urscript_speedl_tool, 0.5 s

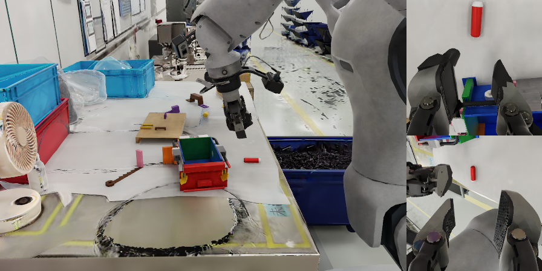R 28 223 982, -8 74 -66, 9 67 74, 38. L 90 311 794, 28 96 8, 0 8 -100, 26. Camera 400, 0 38 93, 100 0 0

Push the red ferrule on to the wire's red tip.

speedl(in_tool([0.000, 0.000, 0.000, 0.00, 0.00, 0.00]), a=5) # right
rq_move(178) # right
speedl(in_tool([0.004, -0.014, 0.027, -0.12, -0.02, 0.08]), a=5) # left
rq_move(201) # left
